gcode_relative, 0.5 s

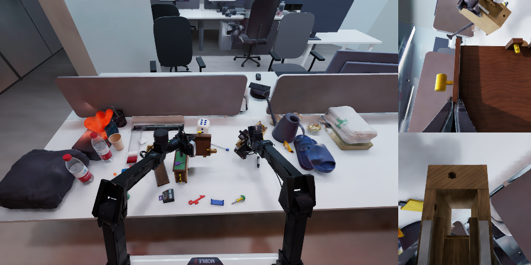R 578 -273 141, 73 -13 -67, 53 72 45, 62. L 520 41 235, 58 -80 -17, -28 1 -96, 6. Camera -57 29 865, 69 -2 -72, -2 -100 1

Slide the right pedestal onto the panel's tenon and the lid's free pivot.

T1 G91 G1 X-21.4 Y17.9 Z4.3 A14.8 B0.1 C-13.4 S21.5
T2 G91 G1 X0.0 Y0.0 Z0.0 A0.0 B0.0 C0.0 S0.0
